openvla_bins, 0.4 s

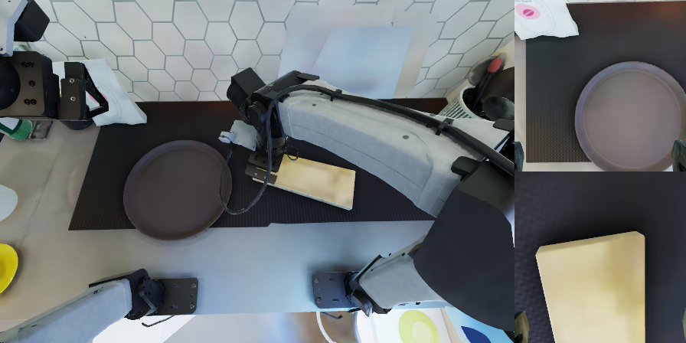R 29 -36 530, 1 23 97, 33 -92 21, 98. L -279 -98 311, -3 -7 100, 100 -1 3, 98. Camera 549, 1 -40 -92

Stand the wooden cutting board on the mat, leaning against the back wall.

127 131 135 126 129 125 255 128 128 128 128 128 128 255
